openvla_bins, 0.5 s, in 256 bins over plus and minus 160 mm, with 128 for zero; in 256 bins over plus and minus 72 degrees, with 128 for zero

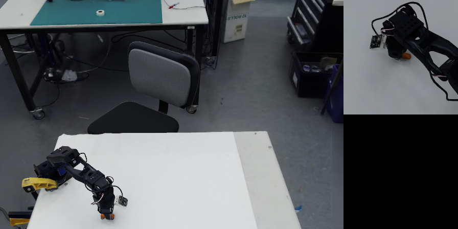R -206 338 1021, 1 77 64, 6 -63 77, 14. Camera 949, -1 -74 -67

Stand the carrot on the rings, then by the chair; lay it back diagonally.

128 128 129 129 127 128 60
